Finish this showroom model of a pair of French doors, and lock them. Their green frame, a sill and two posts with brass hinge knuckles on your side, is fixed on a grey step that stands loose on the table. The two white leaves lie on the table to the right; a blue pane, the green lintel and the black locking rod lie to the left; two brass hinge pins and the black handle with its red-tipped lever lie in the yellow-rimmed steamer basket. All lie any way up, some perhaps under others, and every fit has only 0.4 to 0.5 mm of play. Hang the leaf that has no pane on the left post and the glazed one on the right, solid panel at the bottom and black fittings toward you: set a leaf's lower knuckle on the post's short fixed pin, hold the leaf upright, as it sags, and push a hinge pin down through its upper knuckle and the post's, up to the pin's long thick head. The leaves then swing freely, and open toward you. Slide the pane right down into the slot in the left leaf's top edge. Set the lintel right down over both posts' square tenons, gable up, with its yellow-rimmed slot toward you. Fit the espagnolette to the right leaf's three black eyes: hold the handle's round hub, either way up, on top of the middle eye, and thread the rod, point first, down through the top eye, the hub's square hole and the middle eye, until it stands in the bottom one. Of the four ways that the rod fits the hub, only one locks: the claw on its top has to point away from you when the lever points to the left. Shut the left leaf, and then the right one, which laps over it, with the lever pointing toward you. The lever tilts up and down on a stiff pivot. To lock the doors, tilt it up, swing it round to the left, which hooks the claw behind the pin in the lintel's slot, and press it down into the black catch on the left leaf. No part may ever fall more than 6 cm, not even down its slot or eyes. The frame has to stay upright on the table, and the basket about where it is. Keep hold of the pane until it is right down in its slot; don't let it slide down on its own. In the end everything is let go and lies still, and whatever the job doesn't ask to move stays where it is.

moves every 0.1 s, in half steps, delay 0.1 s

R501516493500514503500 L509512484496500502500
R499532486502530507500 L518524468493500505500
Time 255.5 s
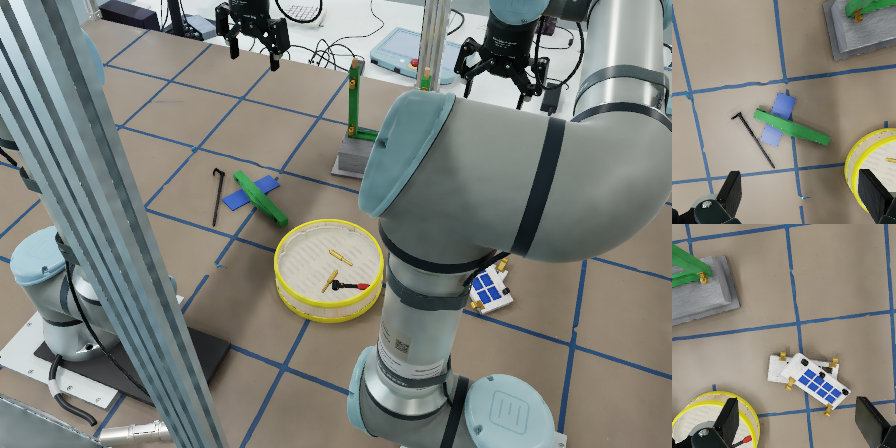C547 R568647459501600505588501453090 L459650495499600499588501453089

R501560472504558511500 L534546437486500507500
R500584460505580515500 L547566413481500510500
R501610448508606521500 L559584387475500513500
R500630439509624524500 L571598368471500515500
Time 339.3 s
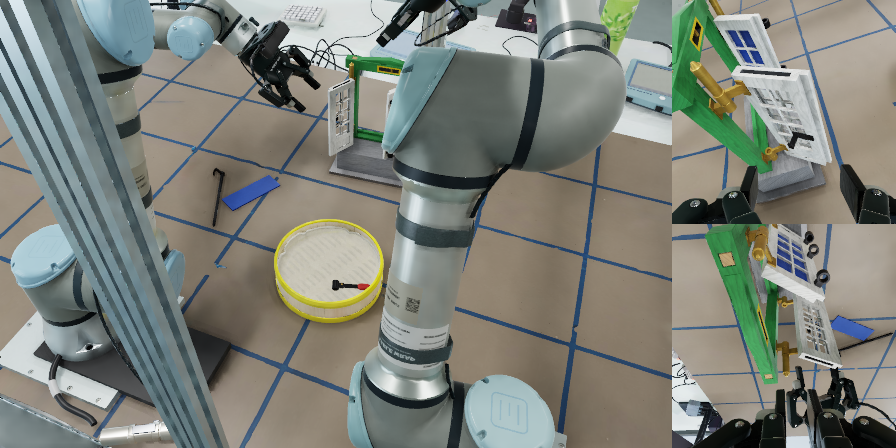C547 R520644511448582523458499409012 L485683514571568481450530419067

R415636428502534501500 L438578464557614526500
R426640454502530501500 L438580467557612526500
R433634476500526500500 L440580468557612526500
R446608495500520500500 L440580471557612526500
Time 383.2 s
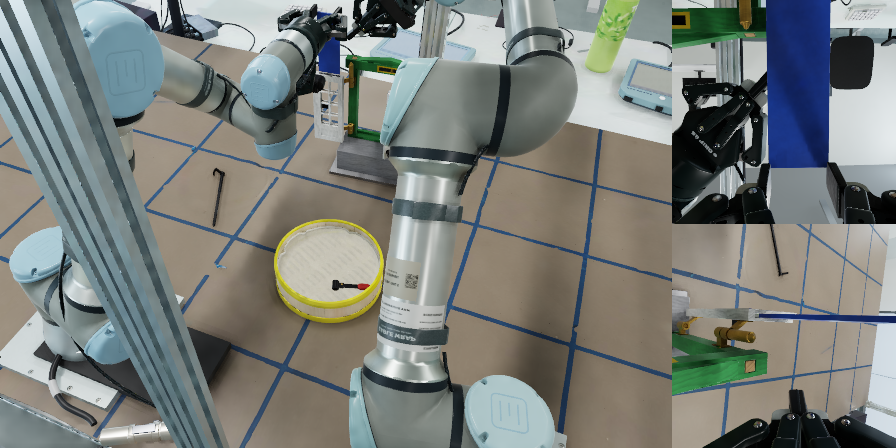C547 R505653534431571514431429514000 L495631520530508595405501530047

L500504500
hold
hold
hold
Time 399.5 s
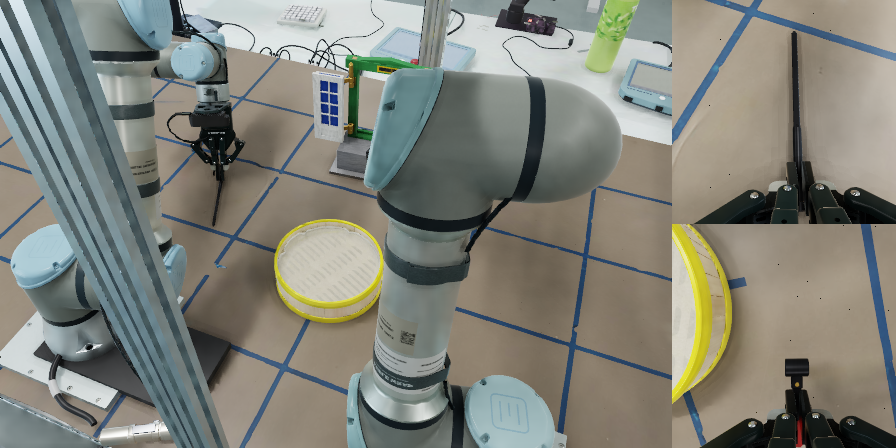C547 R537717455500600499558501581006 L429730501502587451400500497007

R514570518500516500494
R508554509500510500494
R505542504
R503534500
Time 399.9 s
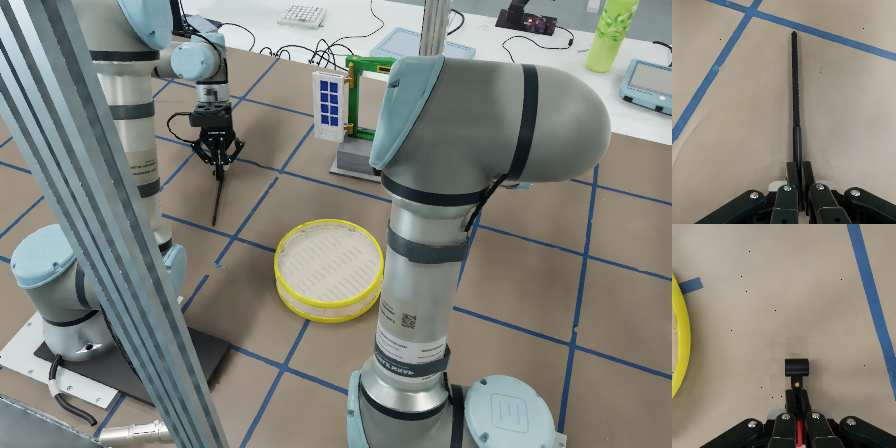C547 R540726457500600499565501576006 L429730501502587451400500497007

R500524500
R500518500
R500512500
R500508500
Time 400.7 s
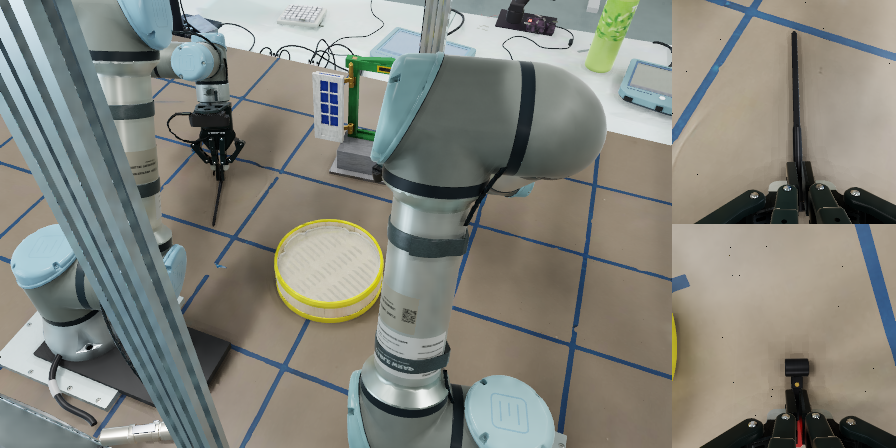C547 R540730458500600499565501576010 L429730501502587451400500497007

hold
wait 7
R500484500
R500470500
R499452502508500507500
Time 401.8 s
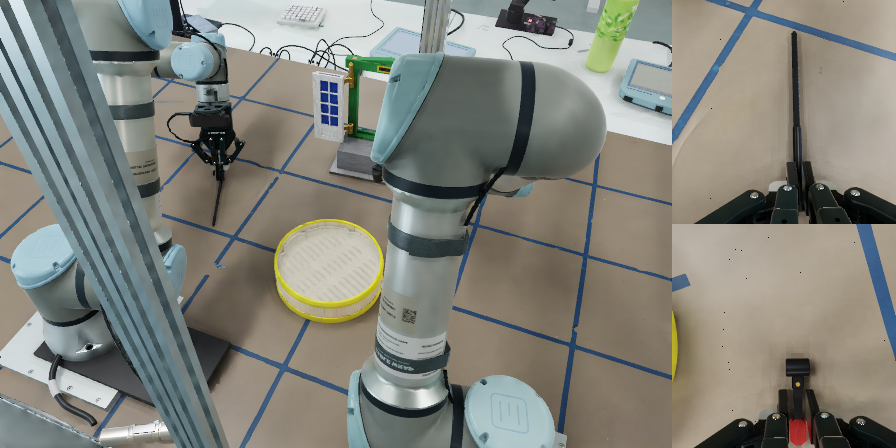C547 R540730457500600499565501576017 L429730501502587451400500497007

R499438504512500513500
R498442506527500529500
R496452505538500544500
R495462506549500556500
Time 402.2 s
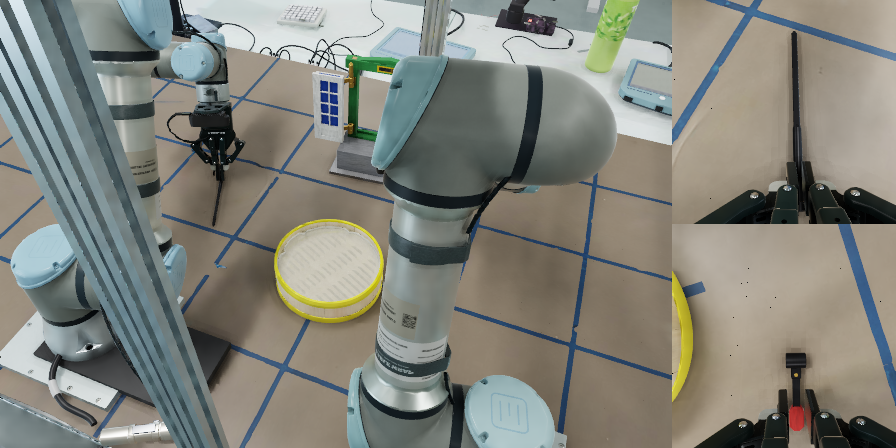C547 R540723458492600506565501576017 L429730501502587451400500497007

R495468506556500563500
R495472506558500564500
R495472506556500563500
R495476506547500552509
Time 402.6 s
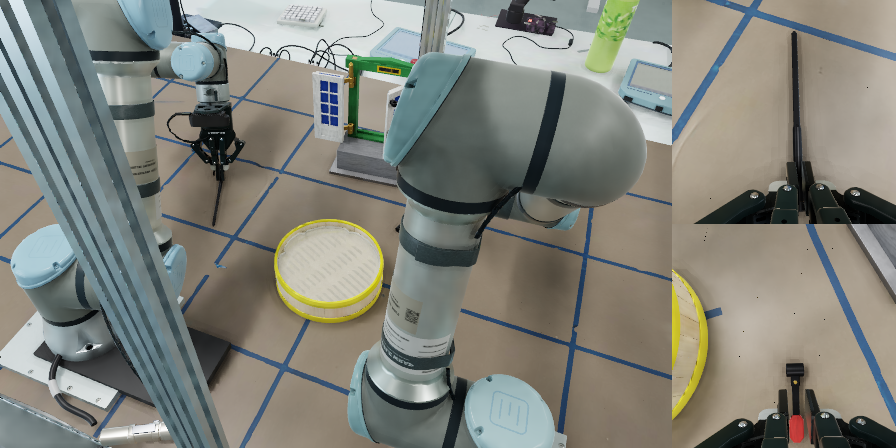C547 R539720458470592524565502576017 L429730501502587451400500497007

R496478505540500543509
R497484503527500529509
R499492502517500517509
R500496500511500509500
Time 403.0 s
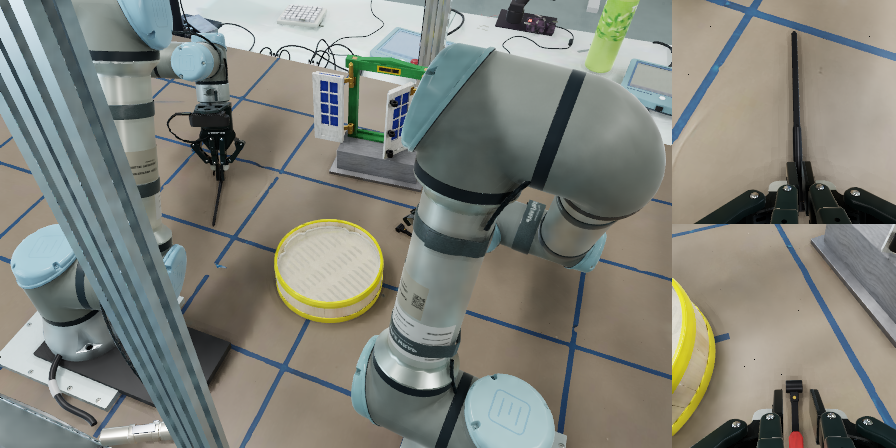C547 R539718459453579539565501576025 L429730501502587451400500497007

R500500500505500504500
hold
hold
hold
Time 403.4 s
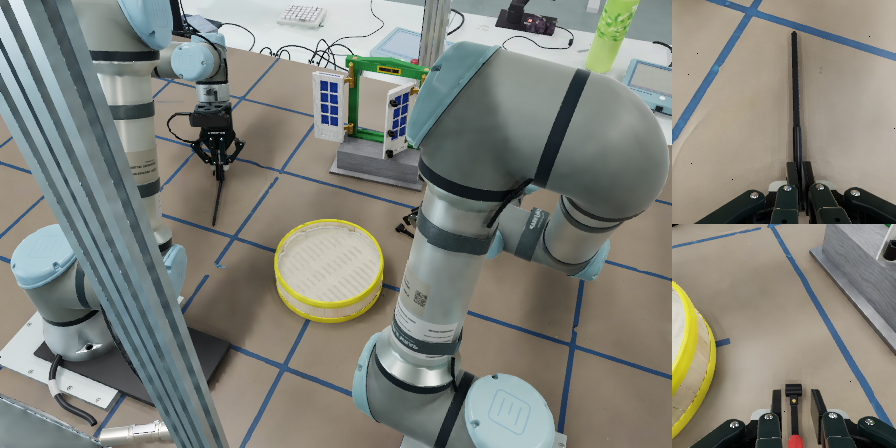C547 R539717459451576542565500576026 L429730501502587451400500497007

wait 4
R500514500502500501500
R501528498
R500540500505500504500
R500546500505500504500
R500546500505500504500
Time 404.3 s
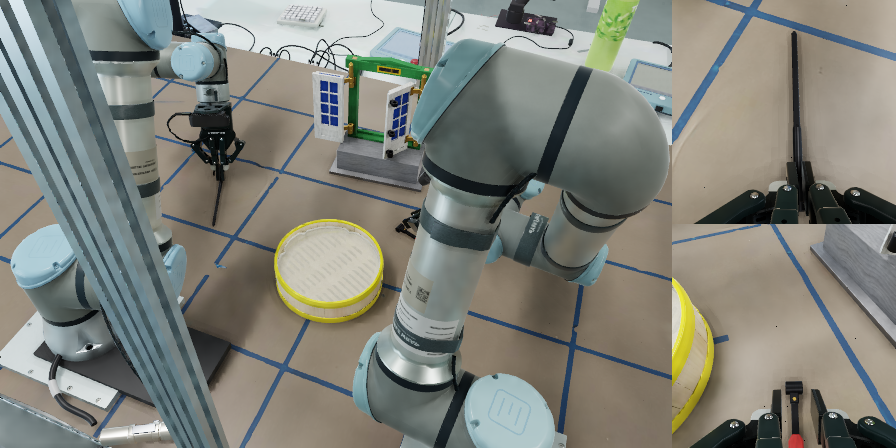C547 R539720459450576542565500576026 L429730501502587451400500497007

R500544500
R500538500
R500534500
R500526500
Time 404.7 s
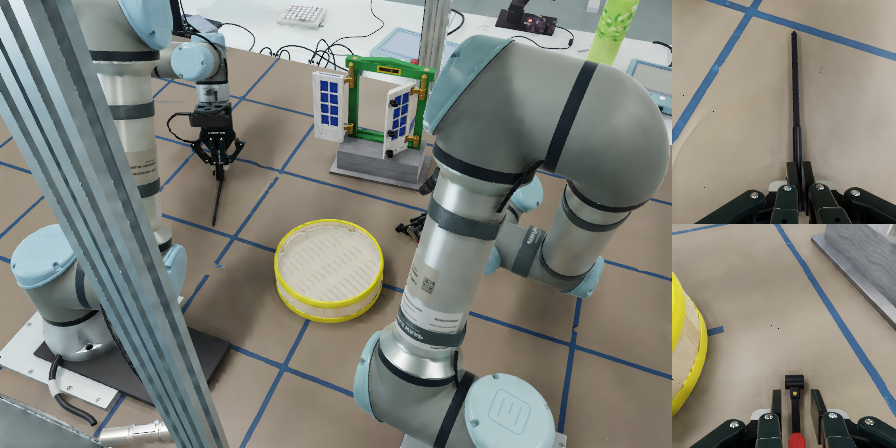C547 R539726459449575543565500576026 L429730501502587451400500497007

R500520500
R500512500
R500506500
R500504500502500501474
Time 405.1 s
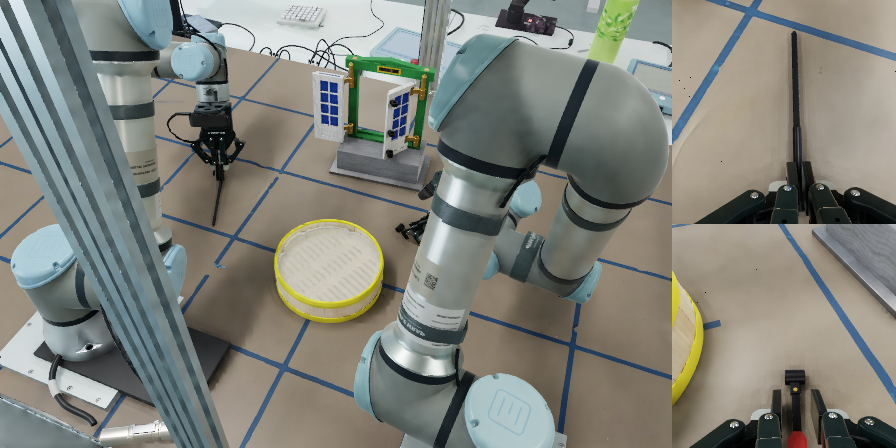C547 R539728459449574543565500576026 L429730501502587451400500497007

R500502500502500501474
R500500500502500501474
hold
R500500500500500500488
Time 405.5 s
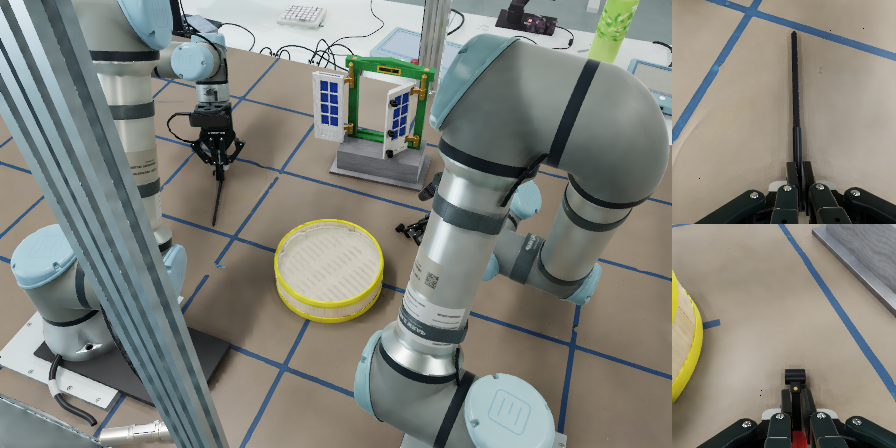C547 R539729459449574544565500576009 L429730501502587451400500497007

R500500500500500500495
R500500500500500500495
R500500500500500500495
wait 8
R500482500 L501482498
R500466500 L501464498
R500438500499508504495 L504430498506500500493
R502418501498518509495 L509398502511502499493
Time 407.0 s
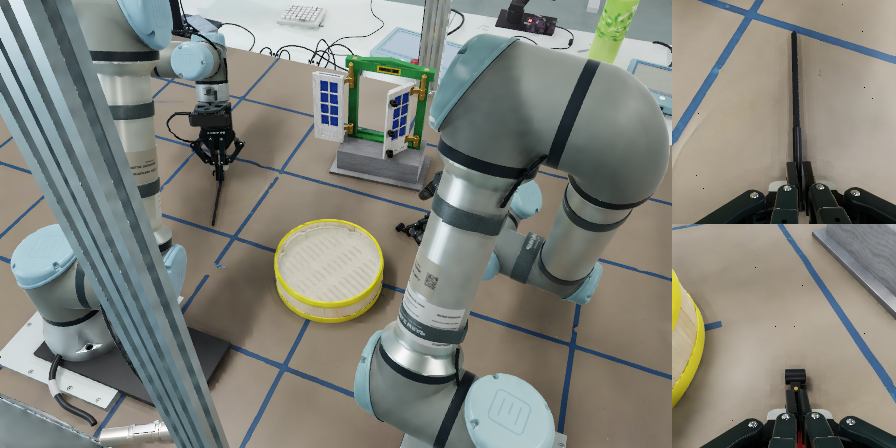C547 R538727459449574544565500576006 L429728500501587451400500497007

R502406510499542523495 L537372500527504497493
R501402514497564537495 L565356499539506495493
R502402525498580554495 L597350495549508493493
R502404534499588565495 L618350490556510491493
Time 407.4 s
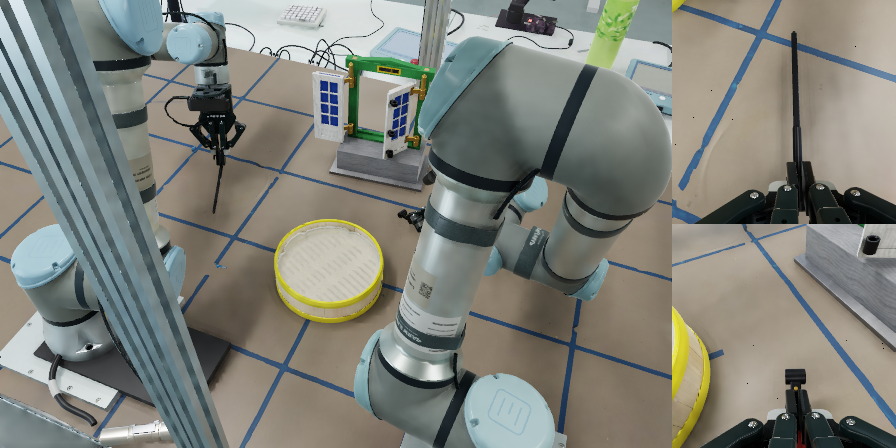C547 R539717460450570551575506565006 L432715500502591459400501499007

R503404542498588578495 L635352488559510491493
R502406547498584587495 L644356488562510490493
R500408551498576597495 L648358486562510490493
R499408555500568603495 L652358485562510490493
